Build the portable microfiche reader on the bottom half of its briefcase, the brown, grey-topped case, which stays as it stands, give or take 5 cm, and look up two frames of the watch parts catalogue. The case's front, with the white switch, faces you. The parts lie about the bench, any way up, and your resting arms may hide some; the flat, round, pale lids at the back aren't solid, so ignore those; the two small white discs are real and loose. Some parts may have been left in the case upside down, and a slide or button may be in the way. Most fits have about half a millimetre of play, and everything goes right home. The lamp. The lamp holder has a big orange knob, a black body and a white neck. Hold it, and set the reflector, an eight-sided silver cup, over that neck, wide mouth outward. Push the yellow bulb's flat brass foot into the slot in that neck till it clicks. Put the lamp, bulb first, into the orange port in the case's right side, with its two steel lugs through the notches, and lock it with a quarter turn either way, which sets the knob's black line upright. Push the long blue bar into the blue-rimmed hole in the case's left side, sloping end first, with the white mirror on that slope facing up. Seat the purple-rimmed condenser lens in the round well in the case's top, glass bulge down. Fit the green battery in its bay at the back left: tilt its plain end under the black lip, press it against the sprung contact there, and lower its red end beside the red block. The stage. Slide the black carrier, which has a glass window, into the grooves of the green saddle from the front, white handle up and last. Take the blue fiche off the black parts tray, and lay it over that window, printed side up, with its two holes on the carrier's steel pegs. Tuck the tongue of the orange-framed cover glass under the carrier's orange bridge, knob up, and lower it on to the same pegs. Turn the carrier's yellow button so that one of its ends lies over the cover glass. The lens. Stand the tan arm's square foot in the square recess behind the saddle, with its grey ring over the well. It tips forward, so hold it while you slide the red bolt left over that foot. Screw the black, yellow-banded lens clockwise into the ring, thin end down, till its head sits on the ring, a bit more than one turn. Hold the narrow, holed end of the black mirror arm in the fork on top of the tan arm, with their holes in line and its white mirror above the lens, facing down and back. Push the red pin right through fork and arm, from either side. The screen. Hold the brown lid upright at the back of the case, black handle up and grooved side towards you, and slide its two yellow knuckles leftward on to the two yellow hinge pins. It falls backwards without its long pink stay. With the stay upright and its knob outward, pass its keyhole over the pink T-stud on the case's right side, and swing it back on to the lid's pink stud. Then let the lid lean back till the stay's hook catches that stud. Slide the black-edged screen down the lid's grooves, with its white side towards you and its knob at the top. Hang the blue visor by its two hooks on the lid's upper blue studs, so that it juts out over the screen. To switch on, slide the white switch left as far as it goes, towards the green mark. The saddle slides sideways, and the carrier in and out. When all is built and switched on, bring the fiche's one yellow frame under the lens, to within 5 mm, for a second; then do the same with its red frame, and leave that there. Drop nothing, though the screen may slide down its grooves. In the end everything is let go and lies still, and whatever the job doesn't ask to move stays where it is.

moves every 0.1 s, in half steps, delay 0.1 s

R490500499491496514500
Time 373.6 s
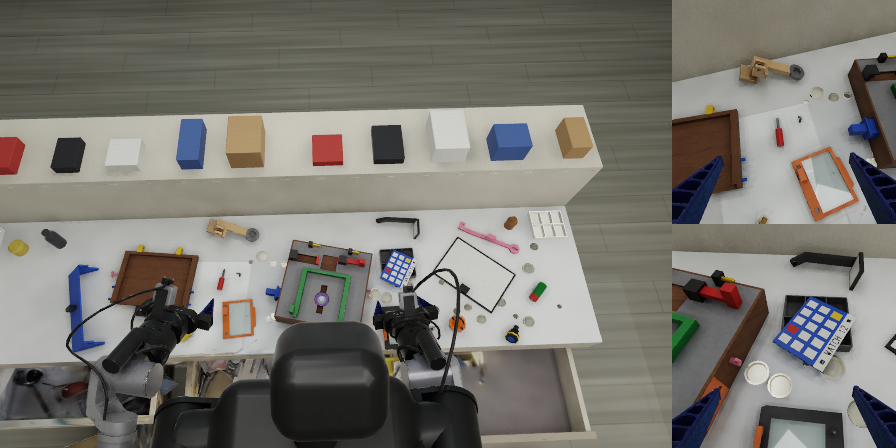C566 R546812337484558580598502518104e565767218 L416783332521559578597498476103e400755215

R480502499483492525500
R484498503482490527500
R482500501480490527500e575494548
R484502501475490523500e569494560
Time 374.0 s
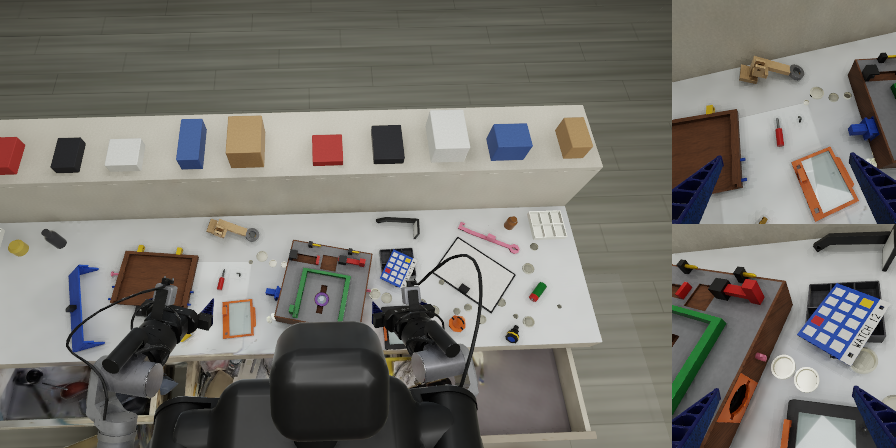C566 R542812337468563571595523522104e573768225 L416783332521559578597498476103e400755215

R480502501473488519500
R478500503471490514460
R478502501469490512460
R476500503468490506460
